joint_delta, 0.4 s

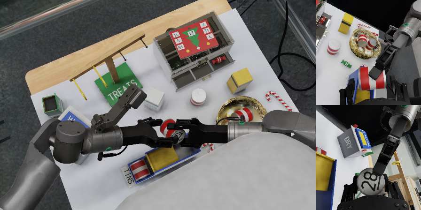R joints -21 58 -42 -106 -42 -19 -18, 236 -70 209, 48 84 -26, 54 -5 84, 48. L joints -36 43 73 -102 -59 34 -31, 249 -54 220, -19 -83 -53, -83 -15 53, 71. Camera 123 31 1012, 24 -12 -96, -44 -90 0

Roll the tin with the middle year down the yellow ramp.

R500500500500500500500455 L505480506513504500511501
